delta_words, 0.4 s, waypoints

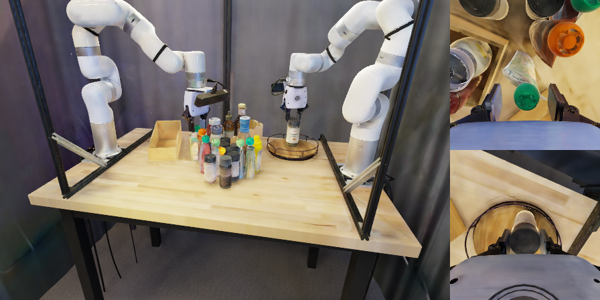R 334 362 1248, 0 100 0, 98 0 17, 43. L -116 349 1068, 0 100 0, -64 0 -77, 57. Camera 502, 0 39 92, 100 0 0

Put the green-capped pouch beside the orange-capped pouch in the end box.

R right 1 down 3 near 1 tipaway 0 open 13 L down 2 tipaway 0 close 57
